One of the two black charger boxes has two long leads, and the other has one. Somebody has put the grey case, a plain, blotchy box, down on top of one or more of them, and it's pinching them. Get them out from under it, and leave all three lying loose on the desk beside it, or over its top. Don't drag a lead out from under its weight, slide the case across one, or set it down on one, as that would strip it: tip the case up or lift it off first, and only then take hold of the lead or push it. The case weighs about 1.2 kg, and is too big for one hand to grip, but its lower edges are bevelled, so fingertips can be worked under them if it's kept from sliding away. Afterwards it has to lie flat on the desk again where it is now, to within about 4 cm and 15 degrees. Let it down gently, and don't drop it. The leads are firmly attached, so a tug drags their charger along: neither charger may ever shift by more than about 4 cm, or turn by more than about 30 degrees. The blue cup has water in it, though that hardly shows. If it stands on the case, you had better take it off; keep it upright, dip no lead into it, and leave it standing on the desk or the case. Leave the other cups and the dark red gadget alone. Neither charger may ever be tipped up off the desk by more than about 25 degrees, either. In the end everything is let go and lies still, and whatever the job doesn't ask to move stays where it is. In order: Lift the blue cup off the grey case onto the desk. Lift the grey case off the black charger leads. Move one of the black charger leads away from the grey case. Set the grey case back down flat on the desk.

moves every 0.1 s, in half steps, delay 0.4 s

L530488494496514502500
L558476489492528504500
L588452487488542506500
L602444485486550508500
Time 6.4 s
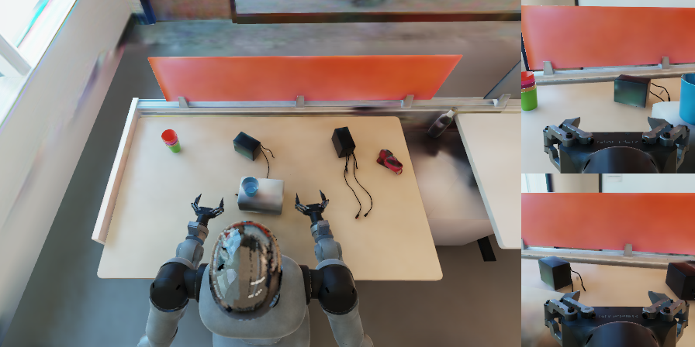C562 R548794382485524596599499516102e573773220 L440800380515529594599500484102e409770219

L606440491488552508500
L602452495488552508500e400504637
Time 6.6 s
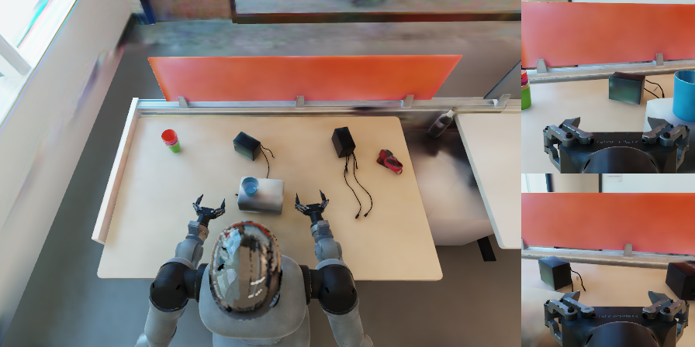C562 R548794382485524596599499516102e573773220 L445800379521532592597500477102e406769220

L590478513492534506500e430510633
L574504531496518504500
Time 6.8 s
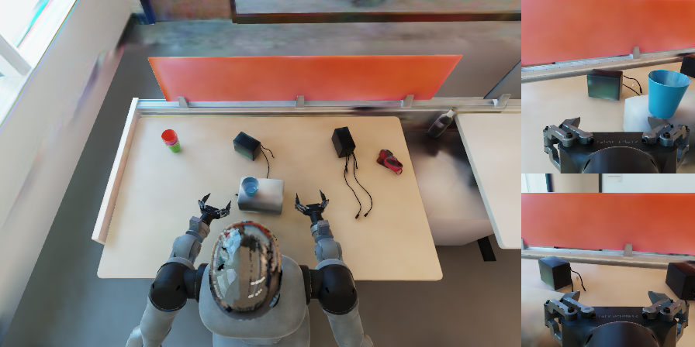C562 R548794382485524596599499516102e573773220 L454797377535538585592500462102e399769226

L566530541496508500500
L551538557e509526586
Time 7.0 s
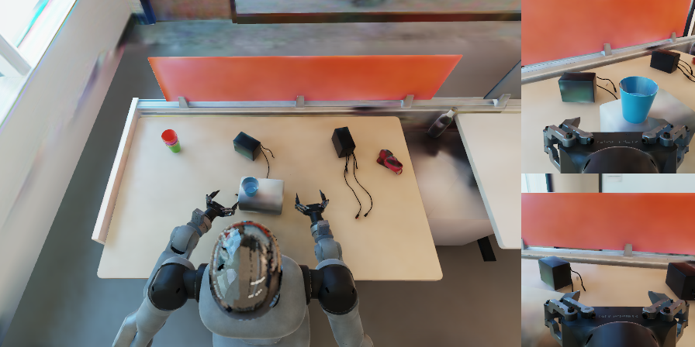C562 R548794382485524596599499516102e573773220 L465791375550543575584500445102e390770237

L545542551
L539538548
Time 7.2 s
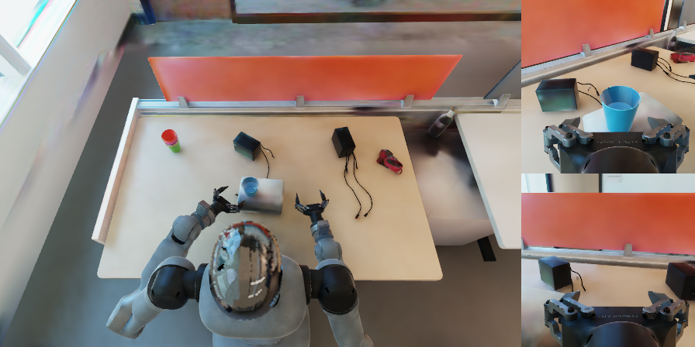C562 R548794382485524596599499516102e573773220 L472789377555545570578501438102e384771248

L522524526e504506536
L506510510e490494518
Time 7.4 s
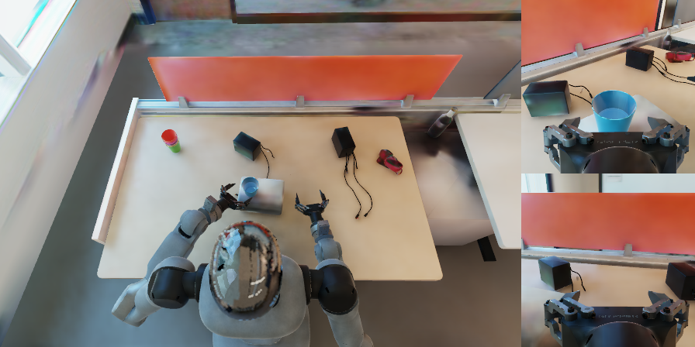C562 R548794382485524596599499516102e573773220 L480792382558546567576500435102e384775259

hold
hold
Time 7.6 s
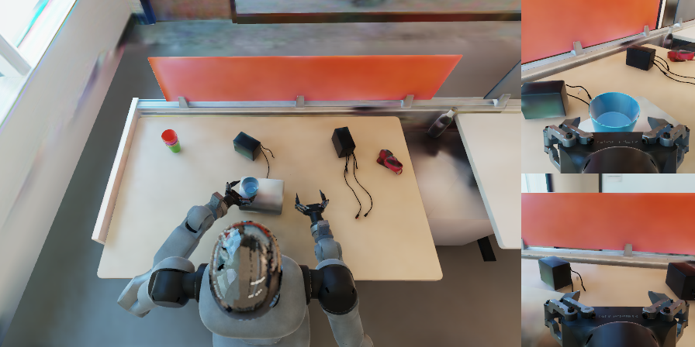C562 R548794382485524596599499516102e573773220 L485796387558546567576500435102e386777266

hold
hold
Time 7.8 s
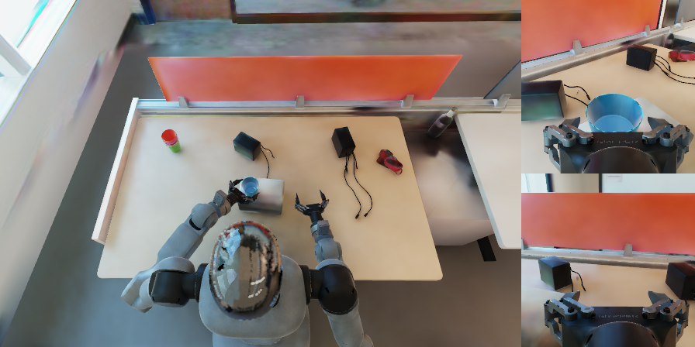C562 R548794382485524596599499516102e573773220 L486798389558547567576500435102e387778269

L500500500500500500460
L500500500500500500460
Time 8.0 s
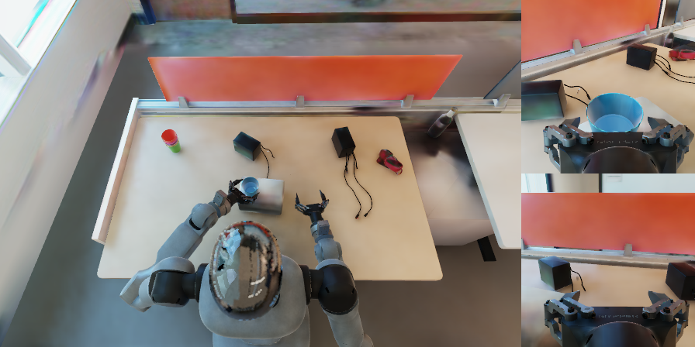C562 R548794382485524596599499516102e573773220 L486798389558547567576500435102e386777269

L500500500500500500470
L500500500500500500488
L500500500500500500488
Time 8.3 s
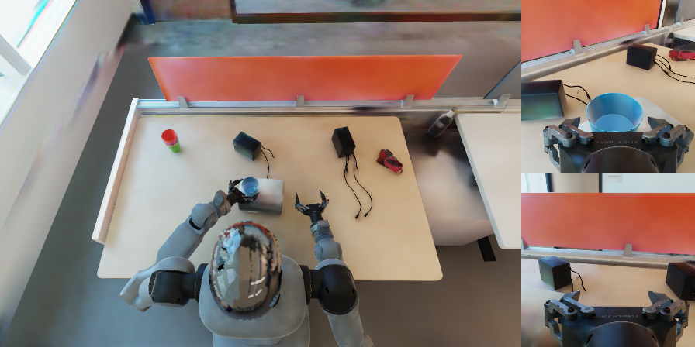C562 R548794382485524596599499516102e573773220 L486798389558547567576500435097e386777269

L500500500500500500488
L492478500
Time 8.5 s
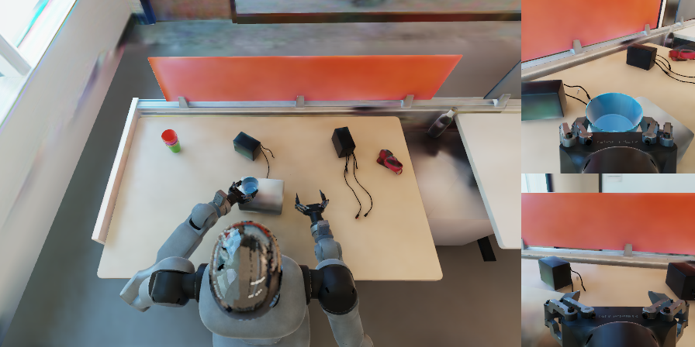C562 R548794382485524596599499516102e573773220 L486798389558547567576500435075e386777269

L484456498
L454456499502486500490
L430472497504474500490e464466462
L412492483500468498490e465462436
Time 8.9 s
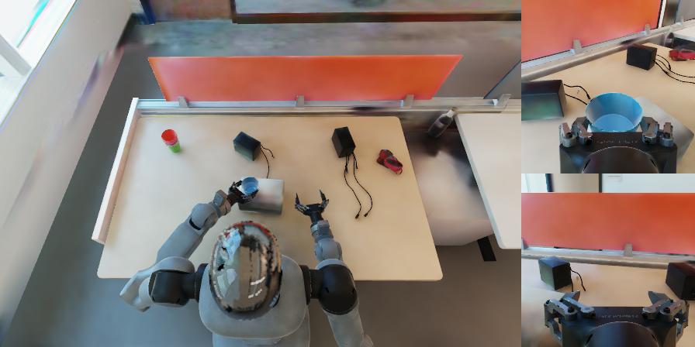C562 R548794382485524596599499516102e573773220 L486798389558547567576499435075e386777270

L394492487500466500490
L388492485500464500490
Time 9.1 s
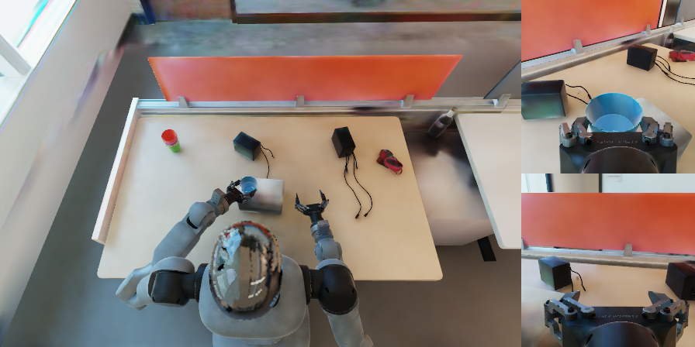C562 R548794382485524596599499516102e573773220 L483794389556547568578499437075e383775270

L384492487502462500490e475452432
L386500485500460498490e475450442
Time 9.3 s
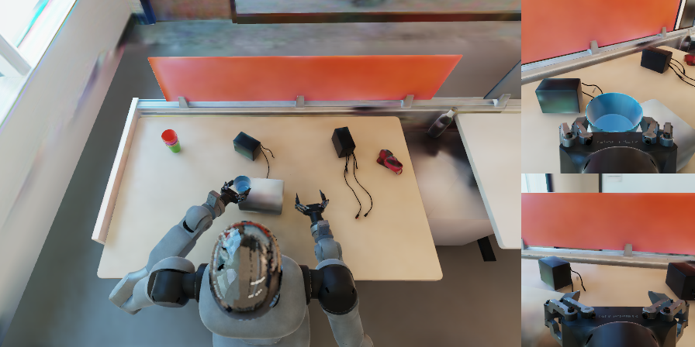C562 R548794382485524596599499516102e573773220 L475793389548547574584499445075e379771265

L384508485500460500490
L400528487500470498490
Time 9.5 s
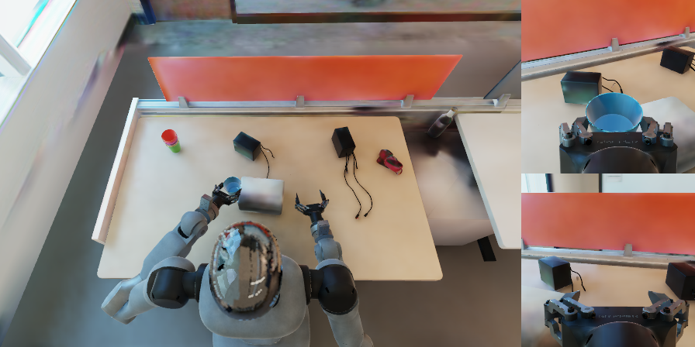C562 R548794382485524596599499516102e573773220 L466793388541548578589499454075e377768260

L410546489500478498490
L420570491500488502490e486464470
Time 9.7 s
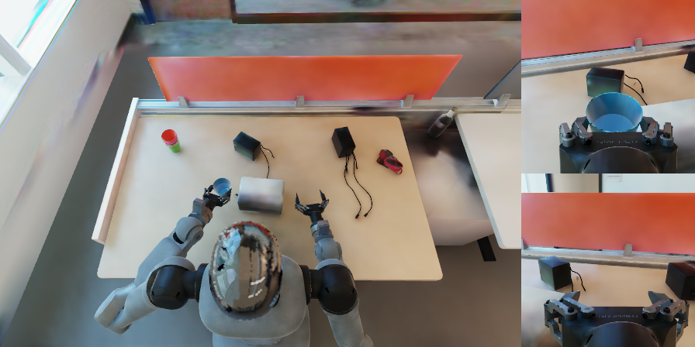C562 R548794382485524596599499516102e573773220 L454793387530547583594499467075e375764252

L436584493e484466482
L448590495
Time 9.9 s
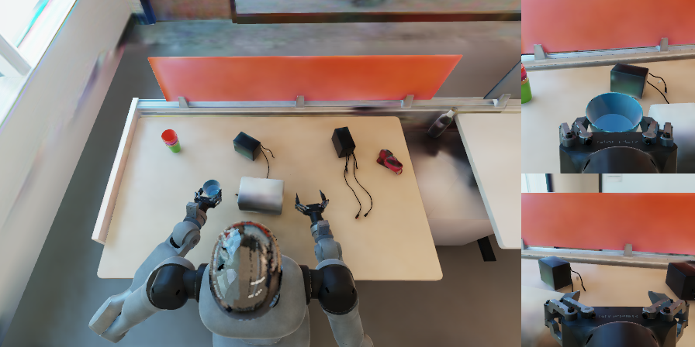C562 R548794382485524596599499516102e573773220 L440794385516547587599498483075e375760245

L456592493
L466580492
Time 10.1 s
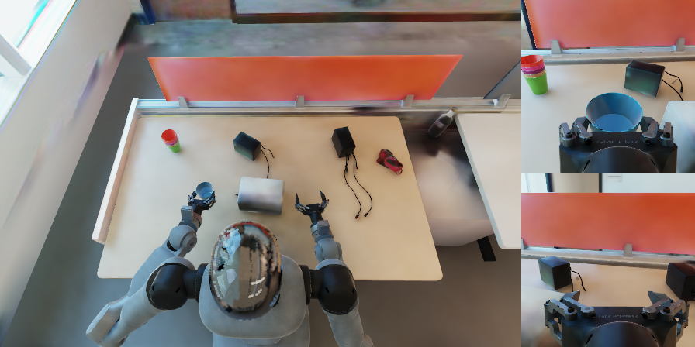C562 R548794382485524596599499516102e573773220 L432799384511547588599498489075e375758240

L472568494
L482548498
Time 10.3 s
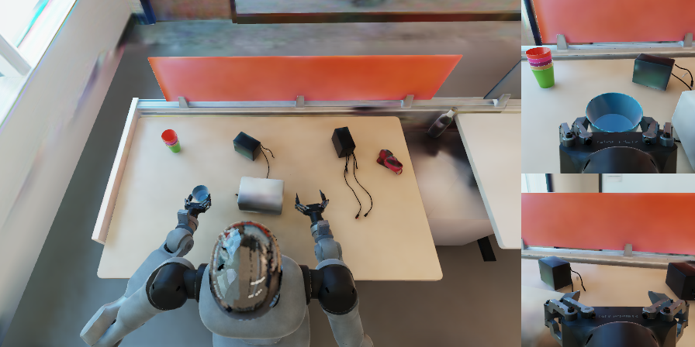C562 R548794382485524596599499516102e573773220 L426808384510547588599498490075e373755239

L486534500
L494526500
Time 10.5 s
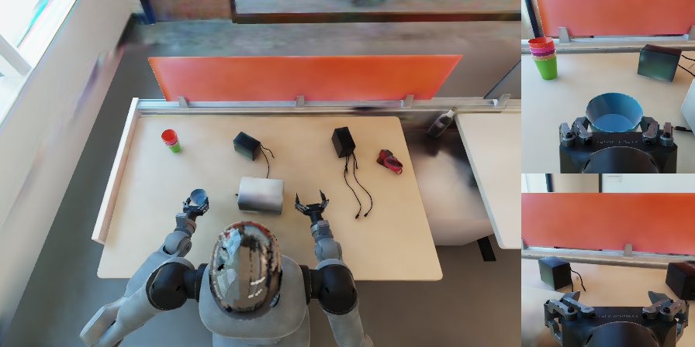C562 R548794382485524596599499516102e573773220 L422816383509547588600499490075e373755238

L498524500
L502512500
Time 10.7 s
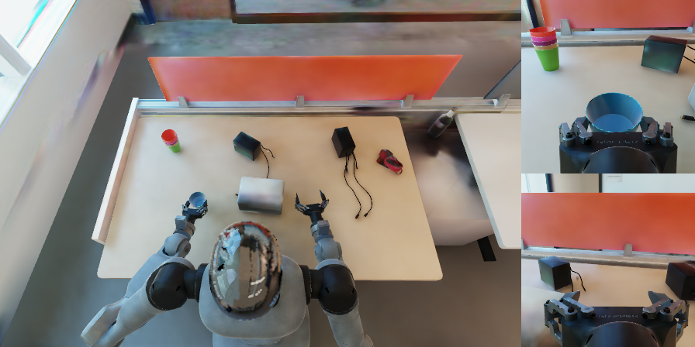C562 R548794382485524596599499516102e573773220 L420822382509547588600499490075e374755238

hold
hold
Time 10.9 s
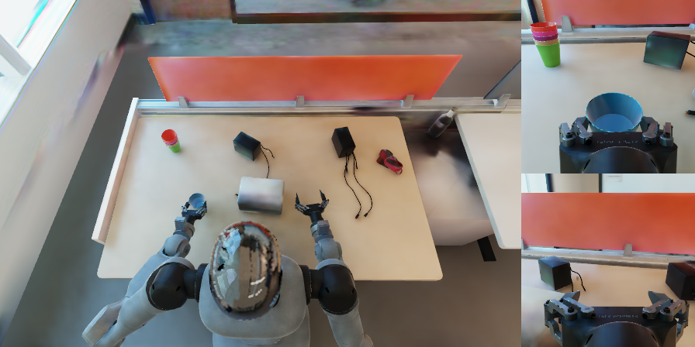C562 R548794382485524596599499516102e573773220 L418826382509548588600499490075e374756239

hold
L502500500500500498527
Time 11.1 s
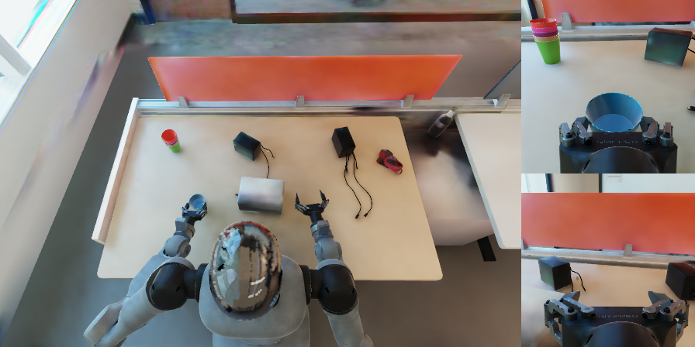C562 R548794382485524596599499516102e573773220 L418828382509547588600499491075e375757239

L502500500500500498527
L500500500500500500522
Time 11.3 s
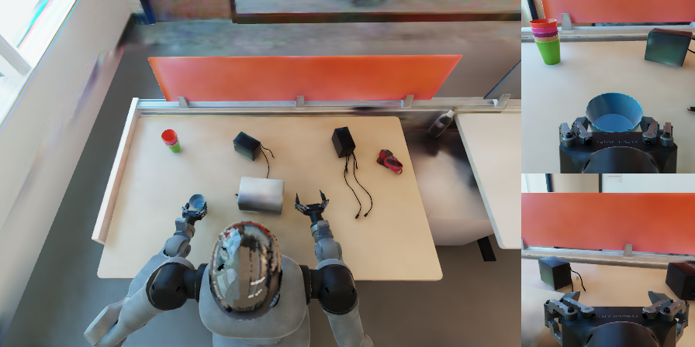C562 R548794382485524596599499516102e573773220 L418828382509547588600499491075e375757239

L498500500500500500506
hold
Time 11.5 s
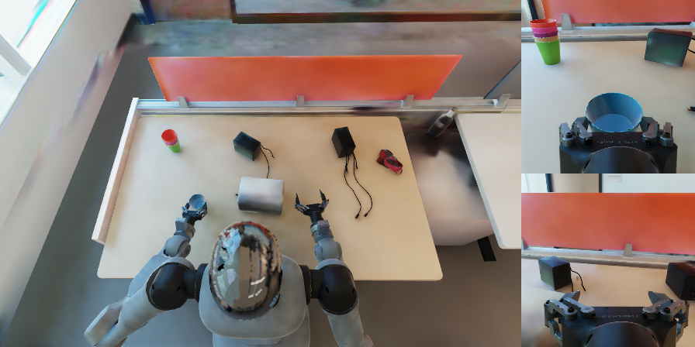C562 R548794382485524596599499516102e573773220 L418828382509547588600499490077e375757239

hold
hold
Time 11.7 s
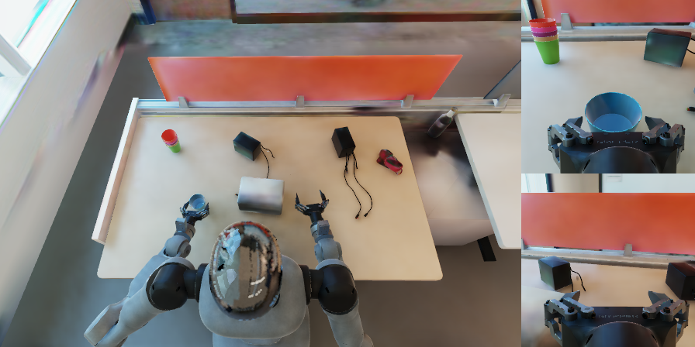C562 R548794382485524596599499516102e573773220 L419828382509547588600498490098e375757239

R492502502490500506500 L496486474
R484502502482498512500 L493472448
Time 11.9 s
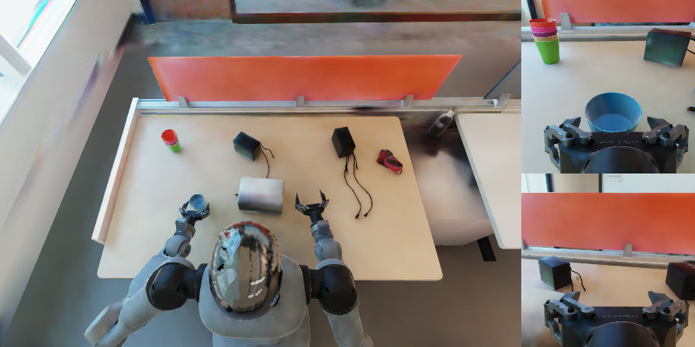C562 R548794382485524596599499516102e573773220 L419828382509547588600498490101e375757238

R474490508476498520500 L503458432
R468494508468496524500 L509446432
R464488512466496524500e527534570 L540446468486506488500
R466488512466498524500e633496600 L566452505470512476500
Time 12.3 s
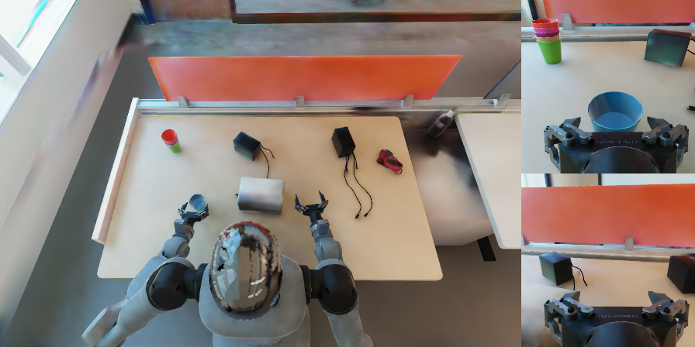C562 R548796381485528595599501516102e573774220 L418827381509547588600498491101e375755237

R464490512466496524500 L589436545468516472500
R462502506460492524500e676444636 L599440555466516470500
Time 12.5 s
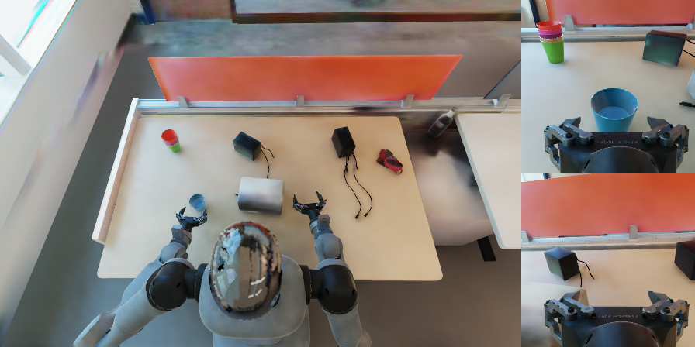C562 R545797381481536591598510516102e573776223 L417824374509548587600498491101e373749232

R464504506456492525500e640446640 L601438561468516470500
R468506508454494525500e600456633 L599446557466516470500e476534654
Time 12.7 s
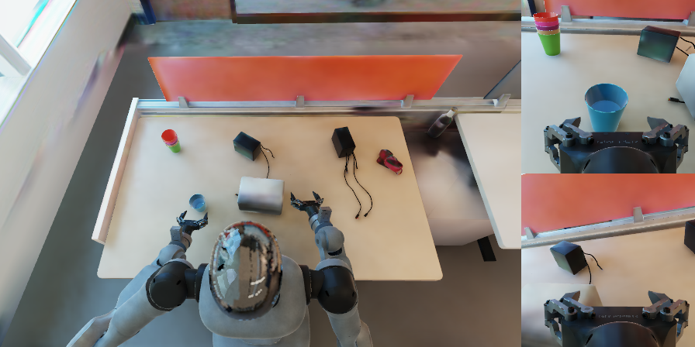C562 R541797382475547585596526514102e577779232 L422820368514555582599491490101e371744231

R472506512456494525500e563466617 L593452559464516470500e456480683
R478504516460496524500 L585458559464516474500
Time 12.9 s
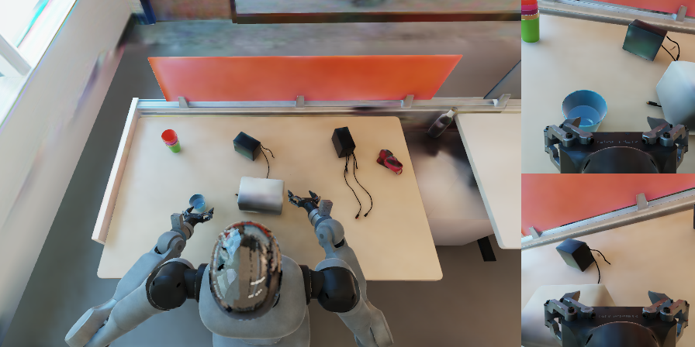C562 R537796383469554578592536511102e592777242 L431815372525564573597478487101e368747240

R484510514464498522500 L577472553462514476500
R480510512466498520500e527472572 L575478549462514474500e488412664
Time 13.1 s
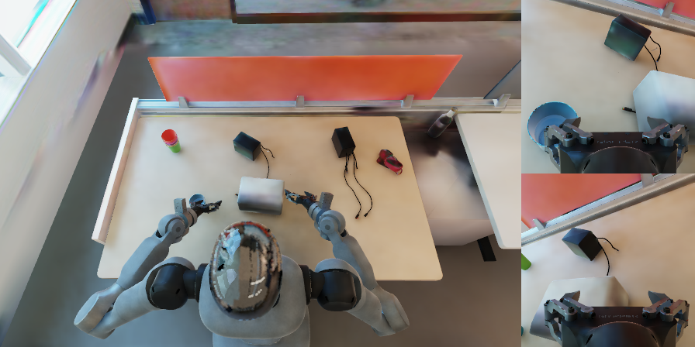C562 R533797383463560571589544509102e602773251 L440810376534568565594468485101e367753249

R472534514480498510500e517482554 L556514539476508486500e505452612
R466554518 L548544527488502494500e523502570
